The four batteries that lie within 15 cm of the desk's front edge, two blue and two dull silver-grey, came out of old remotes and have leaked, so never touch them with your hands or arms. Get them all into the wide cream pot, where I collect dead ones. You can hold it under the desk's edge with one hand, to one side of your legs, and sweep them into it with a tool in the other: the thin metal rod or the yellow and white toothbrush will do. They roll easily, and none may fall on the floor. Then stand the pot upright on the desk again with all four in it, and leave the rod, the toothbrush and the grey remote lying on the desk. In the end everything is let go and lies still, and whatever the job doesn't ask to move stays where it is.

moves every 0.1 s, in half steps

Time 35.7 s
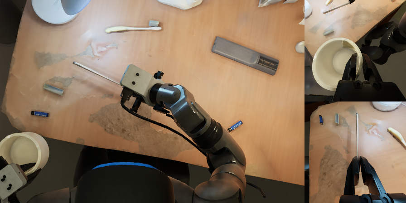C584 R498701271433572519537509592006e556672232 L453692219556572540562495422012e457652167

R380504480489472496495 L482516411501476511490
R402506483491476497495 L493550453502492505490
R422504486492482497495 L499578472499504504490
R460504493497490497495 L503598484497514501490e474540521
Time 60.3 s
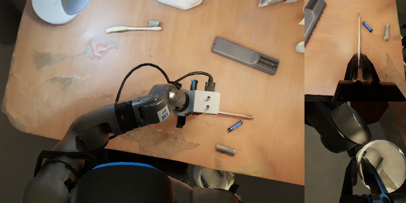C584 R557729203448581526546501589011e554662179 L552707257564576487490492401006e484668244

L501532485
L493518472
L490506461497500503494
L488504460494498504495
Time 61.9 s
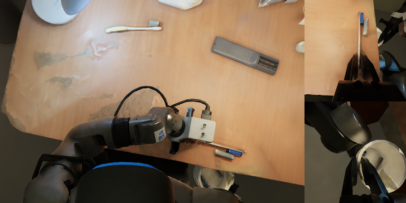C584 R557729203448581526546501589011e554662179 L548709238559576471480479404006e482673239

L494506487495506502495
L494506492
L495506496
L495506496
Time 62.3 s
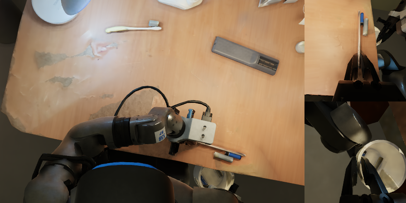C584 R557729203448581526546501589011e554662179 L548709237558576469477478405006e482673239

L495506496
L497506497
L496506499
L496504499
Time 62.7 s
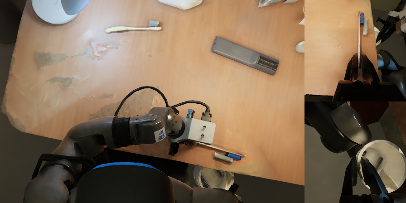C584 R557729203448581526546501589011e554662179 L548710236558575468477477405006e482673239

L498504499
L497504501
L497502501
hold
R498502499 L494502492501502503495
R496504499499498502491 L491504484
R494504498 L490502480501506503494
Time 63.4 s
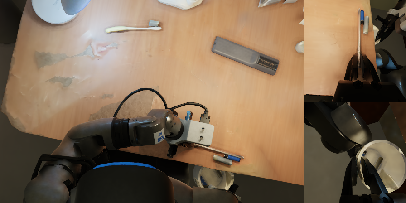C584 R557729203447581526546501589011e554662179 L547711234556576467477476406006e481673239

R492504497 L494498481502508501494
R494502500 L495496484502510501494
R493500502 L497496484501510498494
R497500503 L499494485501510498494
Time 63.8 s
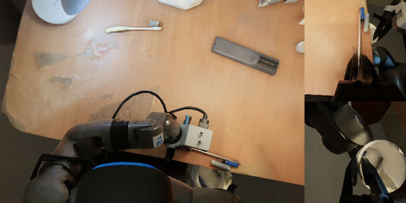C584 R556729203447581526545502589011e554663179 L545711232554577465474476406006e481673238

L500494487501510498494
R503500499 L500494487501510498494
R503500497 L500494487501508498494
R510500497 L500492487501508496495
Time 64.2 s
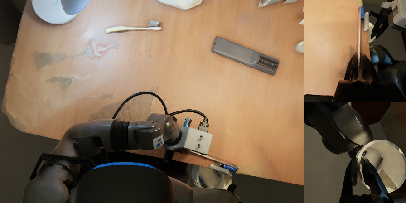C584 R556729203447581525545502589011e554663179 L544711230551577463471476408006e481673239

R513500498 L500492487501508496495
R513500500 L502492488501510496495
R511500504 L504492489499512496495
R509500505 L503492491499512496495
